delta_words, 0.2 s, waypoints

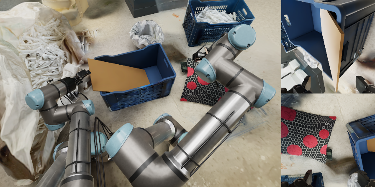R 311 604 521, 3 88 47, -100 1 5, 87. L -321 716 509, 37 54 76, -69 71 -17, 88. Camera 1038, -1 88 48, 100 2 0

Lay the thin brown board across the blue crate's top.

L left 3 down 9 near 2 tipaway 1 ccw 1 tipright 3
